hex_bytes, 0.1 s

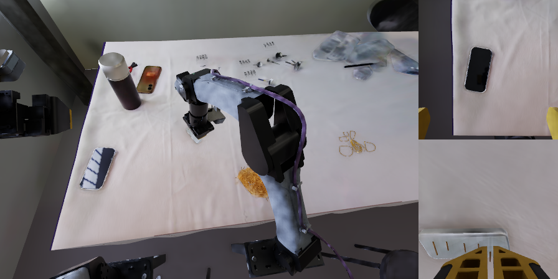R -10 554 347, 0 100 -1, 56 -1 -83, 1. L -303 273 184, -6 90 44, 99 0 13, 93. Camera 584, 5 86 51, 100 -6 0

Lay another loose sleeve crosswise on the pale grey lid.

7FE7FE825800800800FFF800800800800800800000
